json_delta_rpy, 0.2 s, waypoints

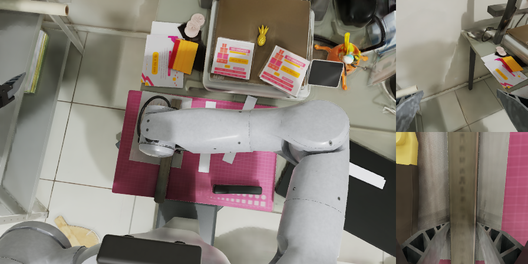R 262 57 19, 0 0 -100, -4 -100 0, 30. L 357 396 280, 76 -30 -58, -38 -92 -2, 83. Camera 139 -43 947, 19 2 -98, 12 -99 0

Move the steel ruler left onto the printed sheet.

{"right": {"position": {"x": 0.3, "y": 0.8, "z": -0.9}, "rotation": {"roll": -0.1, "pitch": 0.0, "yaw": 0.0}, "grip": 0.54}}
